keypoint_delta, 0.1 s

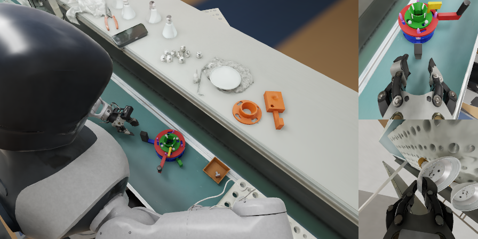R 242 898 -27, 72 58 -38, -14 66 74, 12. L -234 958 520, 78 57 -24, -30 0 -96, 47. Camera 1065, 0 85 52, 100 0 0

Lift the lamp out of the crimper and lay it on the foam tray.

R499506499502504510504489492 L500500500499500496501500504
